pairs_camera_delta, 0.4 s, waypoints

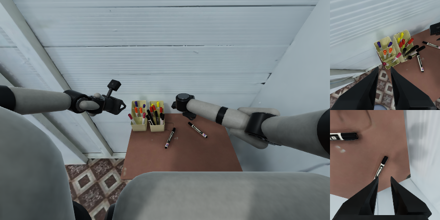R 160 41 742, 23 57 79, 41 -79 46, 30. L -218 -21 633, 31 3 95, 90 31 -30, 29. Base. Camera 665, 0 -70 -72

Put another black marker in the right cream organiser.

R: position x=+30 y=+22 z=+20 rotation rx=-4.1 ry=+5.6 rz=+20.4 grip=+1 | L: position x=+0 y=+0 z=+0 grip=+1
